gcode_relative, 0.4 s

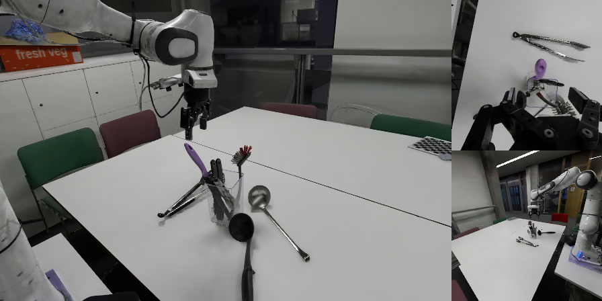R 537 -32 327, -5 12 -99, 94 33 -1, 88. Camera 28 -656 639, 65 64 -42, 68 -73 -6

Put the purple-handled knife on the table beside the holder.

G91 G1 X4.7 Y-0.3 Z-2.4 A0.1 B0.2 C-2.1 S87.6
